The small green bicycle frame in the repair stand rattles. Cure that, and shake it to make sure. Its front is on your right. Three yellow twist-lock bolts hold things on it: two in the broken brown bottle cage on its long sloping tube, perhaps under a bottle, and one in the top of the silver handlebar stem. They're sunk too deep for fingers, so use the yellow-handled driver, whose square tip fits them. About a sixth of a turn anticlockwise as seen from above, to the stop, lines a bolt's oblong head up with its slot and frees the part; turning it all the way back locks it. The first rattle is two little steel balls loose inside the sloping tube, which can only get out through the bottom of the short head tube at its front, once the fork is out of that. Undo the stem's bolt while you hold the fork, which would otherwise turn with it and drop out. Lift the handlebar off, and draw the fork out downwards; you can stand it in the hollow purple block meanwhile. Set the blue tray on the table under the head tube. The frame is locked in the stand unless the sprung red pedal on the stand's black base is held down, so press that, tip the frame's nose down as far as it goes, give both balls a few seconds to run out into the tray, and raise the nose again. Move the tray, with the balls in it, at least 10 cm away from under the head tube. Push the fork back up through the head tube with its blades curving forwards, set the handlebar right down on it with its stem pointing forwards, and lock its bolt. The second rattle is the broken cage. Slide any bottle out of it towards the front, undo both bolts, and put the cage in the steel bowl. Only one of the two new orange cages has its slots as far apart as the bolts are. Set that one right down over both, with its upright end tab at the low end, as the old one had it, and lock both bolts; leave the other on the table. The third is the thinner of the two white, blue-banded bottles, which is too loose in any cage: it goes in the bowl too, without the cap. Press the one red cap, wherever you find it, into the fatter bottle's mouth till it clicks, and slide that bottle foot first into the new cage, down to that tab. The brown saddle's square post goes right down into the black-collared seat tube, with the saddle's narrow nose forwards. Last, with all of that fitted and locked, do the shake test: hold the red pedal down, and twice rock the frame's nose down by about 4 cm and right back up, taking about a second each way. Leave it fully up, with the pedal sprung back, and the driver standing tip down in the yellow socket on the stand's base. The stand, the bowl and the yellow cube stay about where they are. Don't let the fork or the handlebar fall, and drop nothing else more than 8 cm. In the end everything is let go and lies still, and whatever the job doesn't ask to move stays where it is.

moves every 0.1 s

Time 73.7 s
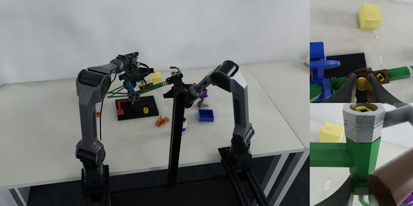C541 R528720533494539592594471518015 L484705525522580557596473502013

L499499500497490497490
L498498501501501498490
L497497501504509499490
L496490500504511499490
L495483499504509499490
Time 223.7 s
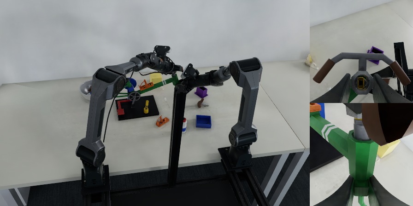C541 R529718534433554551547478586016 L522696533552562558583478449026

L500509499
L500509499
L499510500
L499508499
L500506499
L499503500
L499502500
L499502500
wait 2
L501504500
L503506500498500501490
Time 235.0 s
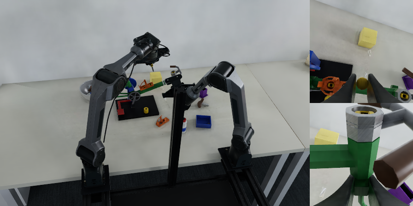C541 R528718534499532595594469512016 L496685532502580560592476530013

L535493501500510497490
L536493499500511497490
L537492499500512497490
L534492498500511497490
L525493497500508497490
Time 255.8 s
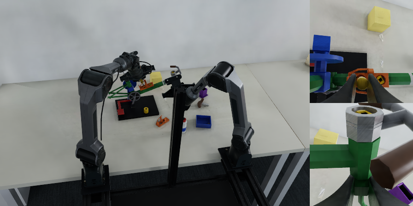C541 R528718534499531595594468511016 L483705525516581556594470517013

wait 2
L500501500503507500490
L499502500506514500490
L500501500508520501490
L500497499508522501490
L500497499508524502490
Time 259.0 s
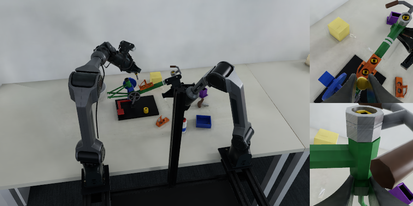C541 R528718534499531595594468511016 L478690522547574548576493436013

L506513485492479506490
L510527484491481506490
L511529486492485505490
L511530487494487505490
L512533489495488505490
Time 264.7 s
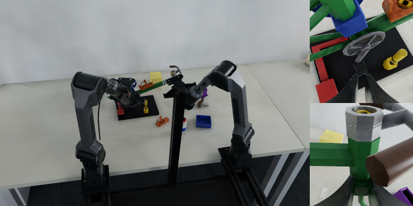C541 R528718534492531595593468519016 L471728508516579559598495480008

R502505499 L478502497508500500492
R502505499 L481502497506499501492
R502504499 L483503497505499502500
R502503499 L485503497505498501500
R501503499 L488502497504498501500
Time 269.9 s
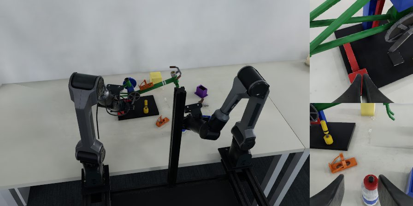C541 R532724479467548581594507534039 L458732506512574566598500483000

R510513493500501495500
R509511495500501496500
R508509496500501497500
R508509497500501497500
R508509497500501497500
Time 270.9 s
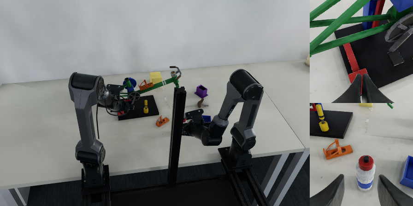C541 R535729475469550581594503535039 L458732506512574566598500483000

R504501501
R504501501
R503501501
R502501501
hold
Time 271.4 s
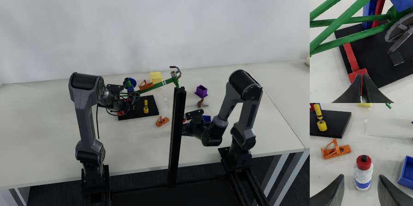C541 R536730476470550581594501534039 L458732506512574566598500483000

hold
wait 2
R499505509
R498509517
R495510518
R492511514
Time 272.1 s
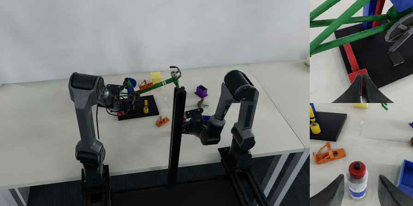C541 R536732481472549583595501532039 L458732506512574566598500483000

R491510511
R492510510
R493507506
R494505502
R495503499
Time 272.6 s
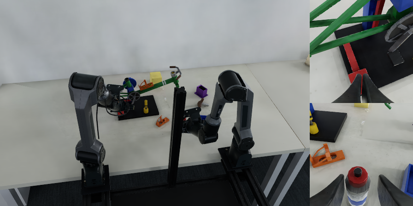C541 R535734484471549582594500533039 L458732506512574566598500483000

R496502499
R496502499498500500461
R496502499498500500461
R496502499499500500470
R497502498499499500470
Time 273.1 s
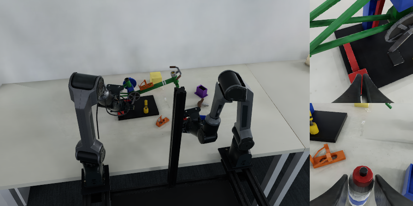C541 R534734485471549582595501533030 L458732506512574566598500483000

R498502498499499500470
R496488498498500502490
R493474497497499503490
R484473495493499509490
R479479495490501514490
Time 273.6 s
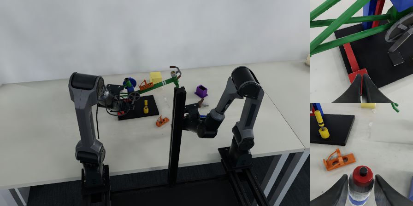C541 R530729482466553578593509535030 L458732506512574566598500483000

R473486494488501519490
R469487493487501520490
R467484493487501522490
R464481494487500522490
R464477495486500522490
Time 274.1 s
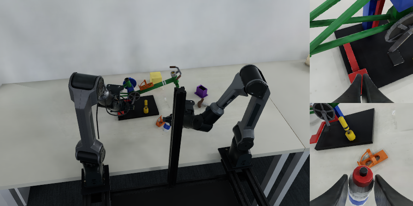C541 R516725479452557567587540528030 L458732506512574566598500483000

R463474496486500522490
R463471498486500522490
R463468499486500522490
R464464501486500522490
R464461503486500521490
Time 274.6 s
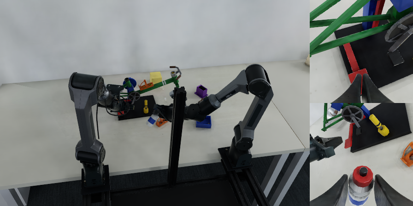C541 R501715478436554554571568516030 L458732506512574566598500483000

R464456507486500521490
R465452509485500521490
R467447514484501520490
R469444518484501520490
R473441526483502518490
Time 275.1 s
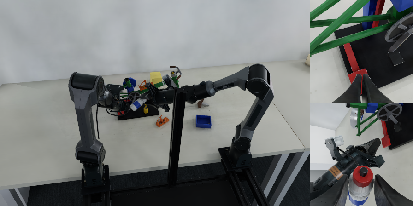C541 R486696483423547543550587496030 L458732506512574566598500483000

R477440533482502516490
R485447543481504510490
R493456550480506506490
R504474549480510500490
R510486546483511496490
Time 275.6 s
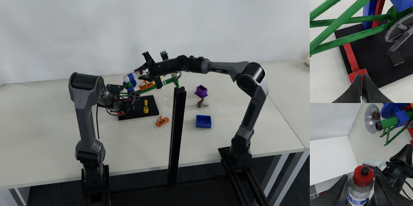C541 R481678501421549536539586468030 L458732506512574566598500483000

R511494535486509496490
R514501534487510494490
R516504534487512493490
R513503526490510495490
R517507526490511494490
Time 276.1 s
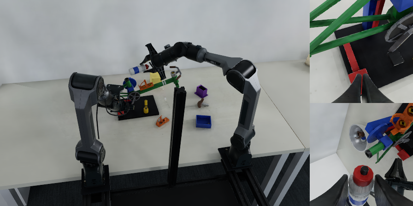C541 R487681515432564536541574446030 L458732506512574566598500483000

R519511528489512492490
R514507522492510494490
R517511520491512493490
R519515521490513492490
R524520523488515490490
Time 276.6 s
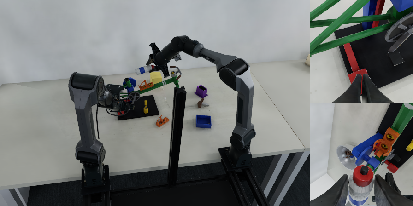C541 R494687524447578534540558430030 L458732506512574566598500483000

R526524522488516488490
R518515514492511492490
R515514510494510493490
R513513509495510494490
R513513509495510494490
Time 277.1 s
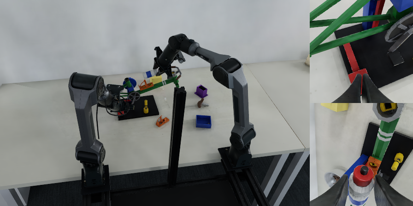C541 R502697528465588530536543417030 L458732506512574566598500483000

R511509507496508496490
R508508505498505498490
R505507504500503499490
R503507504
R502508504
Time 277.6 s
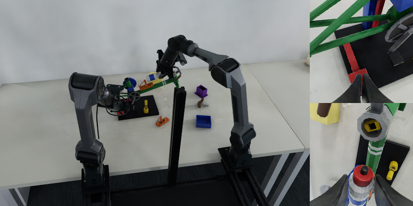C541 R506701529471591528533538414030 L458732506512574566598500483000

R501507504501502501490
R501506504
R501506504
R500505504
R500501504
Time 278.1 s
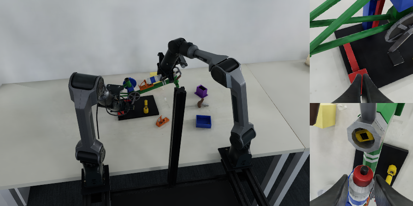C541 R507705530472592528533537413030 L458732506512574566598500483000

R499499504
R499498504
R498497503
R498497503
R498497503
R499498502
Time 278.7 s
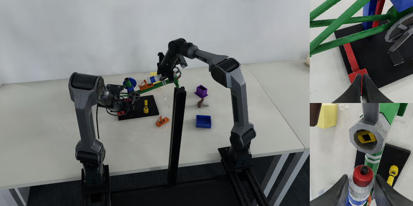C541 R506705530471591529532538413030 L458732506512574566598500483000

R499498501
R500498501
R500497500
R500498500
R500498500
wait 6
R499500499499499498490
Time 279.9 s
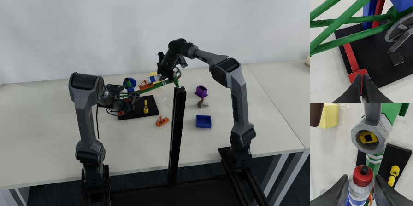C541 R506704531471591530532539413030 L458732506512574566598500483000

R498500498498498497490
R499500498498497496490
R499503497498497495490
R499505497497496494490
R499505497497495494490
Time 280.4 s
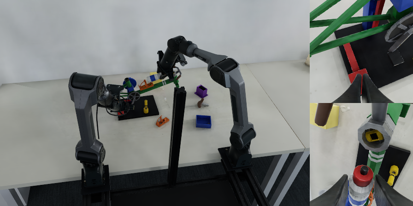C541 R506703531473592528534536413030 L458732506512574566598500483000

R499505497498496495490
R499505497499497496490
R499505497499498497490
R498504497499498498490
R498504497
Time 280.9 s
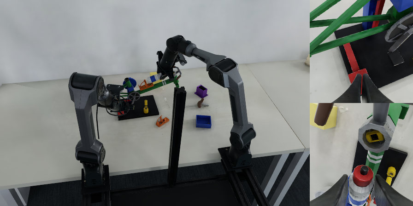C541 R507704531475593527536534413030 L458732506512574566598500483000

R499504498
R499502498
hold
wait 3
R501501501
R502502501
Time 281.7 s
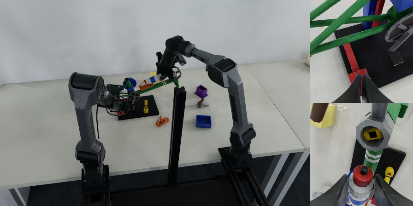C541 R506704530476594526538533414030 L458732506512574566598500483000

R501504500499500499490
R499507500
R497506499
R496504499500499500490
R494504499
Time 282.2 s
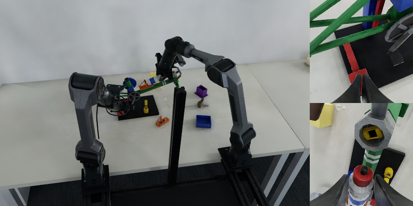C541 R506706530476594525539533414030 L458732506512574566598500483000

R493504500
R492504500500499500490
R492504499
R495504500
R498503500
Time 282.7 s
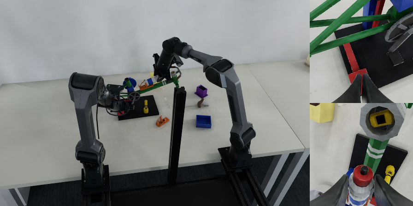C541 R503706530476594525540533415030 L458732506512574566598500483000

R499502500
R500502500
R500502500
R501502500
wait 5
R496503499500500501490
R491504498501501502490
R488505497501501503490
R487505497501501503490
R488504498
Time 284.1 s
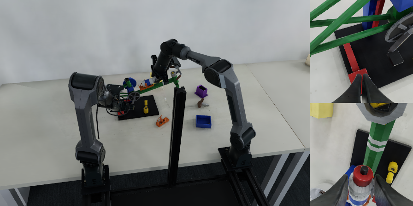C541 R500708529474593526538534414030 L458732506512574566598500483000

R489503498
R490503499
R490503499
R490502499
R492502499
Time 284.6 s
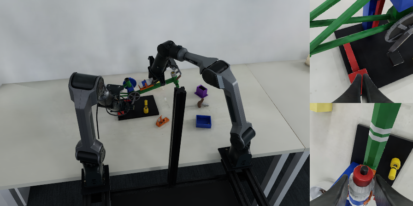C541 R496709528474593526537535414030 L458732506512574566598500483000

R495501500
R497500500
R497500500
R497500500
R497500500
R497500500
R498500500
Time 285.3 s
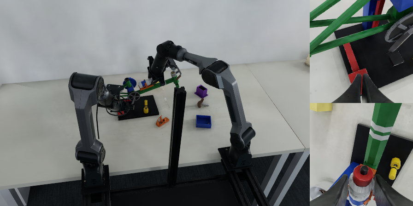C541 R496709528474593526537534414030 L458732506512574566598500483000

R498500500
R498501500
R498500500
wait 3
R498500500501500501514
R498500500501500501511
R499500500500500501509
R504499500
R506498500
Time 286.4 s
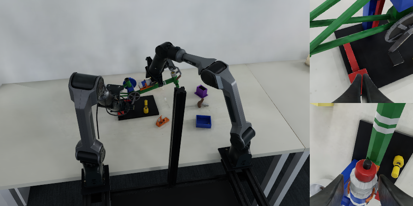C541 R494710528472592527538536415041 L458732506512574566598500483000

R506499500
R510483495500500499500
R513467489500498499500
R513460485504490499500
R511459484507483499500
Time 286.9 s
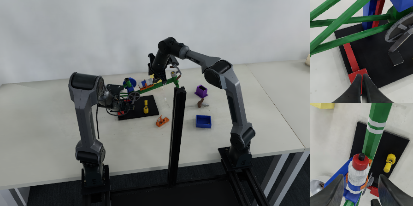C541 R497701525473592527543536417041 L458732506512574566598500483000

R509465485510478499500
R509472485510476497500
R511478486510476496500
R511479488510476496500
R512482489511477496500
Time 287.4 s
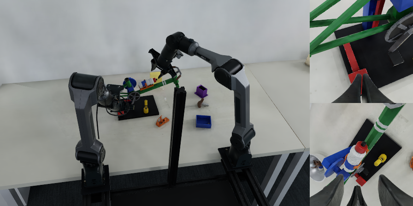C541 R502691519468590528568543440041 L458732506512574566598500483000

R513483491511477496500
R514485492511477496500
R514486493511477496500
R515489494512477495500
R515490495512476495500
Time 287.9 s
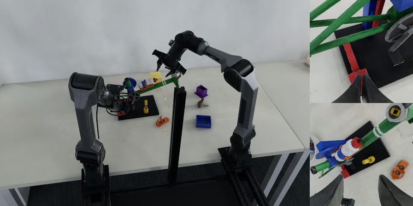C541 R509687515465589529585543471041 L458732506512574566598500483000

R516493497512476494505
R517495498511477494505
R517498499511477494500
R517499500511477494500
R518501501511477493500
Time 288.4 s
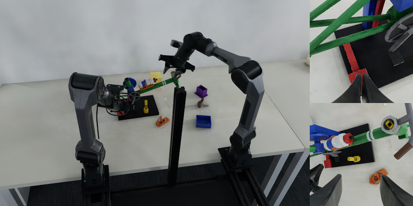C541 R517687513465589528593536505045 L458732506512574566598500483000

R518503502511477493500
R519506503511477492500
R519508504510477492500
R520510506509477492500
R520511506509477492500
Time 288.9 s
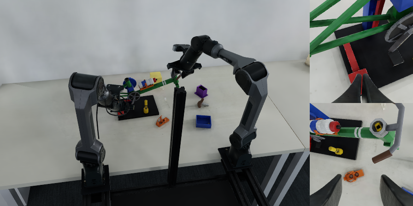C541 R526692514467591526590522537045 L458732506512574566598500483000

R520513507508476492505
R520515508508476492505
R521517510507476492500
R521519511507476492500
R522523512506476492500
